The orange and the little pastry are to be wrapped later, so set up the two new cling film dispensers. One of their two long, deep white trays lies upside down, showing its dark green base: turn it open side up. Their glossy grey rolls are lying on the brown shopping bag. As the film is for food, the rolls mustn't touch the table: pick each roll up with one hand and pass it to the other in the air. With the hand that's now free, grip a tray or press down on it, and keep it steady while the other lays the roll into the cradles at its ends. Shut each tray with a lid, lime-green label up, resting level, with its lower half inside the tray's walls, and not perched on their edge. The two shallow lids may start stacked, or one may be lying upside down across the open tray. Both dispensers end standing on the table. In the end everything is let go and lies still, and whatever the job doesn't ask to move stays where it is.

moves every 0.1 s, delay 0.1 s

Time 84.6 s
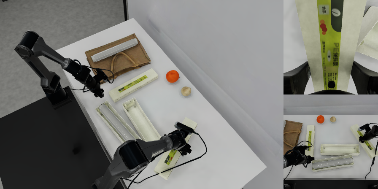C559 R542766334514597520417501555070 L438755407518597516440498580040

R475484525499483498490 L504498537501504498500
R472487525499482498490 L505497537501504497500
R470488525499482499490 L506497539501503497500
R471490524499483499490 L508495537501503496500
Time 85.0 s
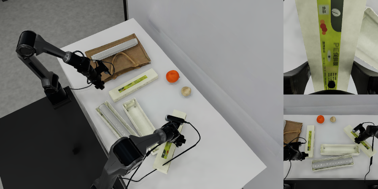C559 R534763343512597521408503538070 L438754420518597515441498581040

R468490523499483500490 L507495538501504496500
R465490523500482500490 L506497540502504496500
R466491521500484501490 L505498536502504497500
R464491520500484501490 L504499537502503497500
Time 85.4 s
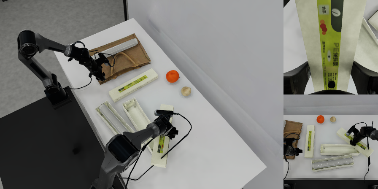C559 R524762350507597522402503520070 L439753433521596516443499582040

R461491519500483501490 L504499540502503497500
R463490517500484501490 L504499538502503496500
R460489515499483501490 L503499539503503496500
R458489514499483501490 L502499541503503496500
